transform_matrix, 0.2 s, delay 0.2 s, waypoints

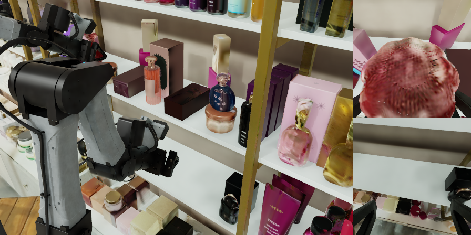R 366 -147 -62, 84 17 -51, 20 -98 0, 97. L 466 233 119, 87 11 -49, 12 -99 -1, 77. Camera -127 -621 487, 65 54 -53, 64 -77 -1
right matrix: 0.504 0.197 0.841 0.366 0.101 -0.980 0.169 -0.147 0.858 0.000 -0.514 -0.062; gripper: 0.097
left matrix: 0.486 0.117 0.866 0.466 0.048 -0.993 0.107 0.233 0.873 -0.010 -0.488 0.119; gripper: 0.077

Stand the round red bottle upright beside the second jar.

right matrix: 0.495 0.201 0.845 0.367 0.100 -0.980 0.175 -0.147 0.863 -0.002 -0.505 -0.062; gripper: 0.098
left matrix: 0.458 0.096 0.884 0.509 0.048 -0.995 0.084 0.243 0.888 0.004 -0.460 0.124; gripper: 0.071
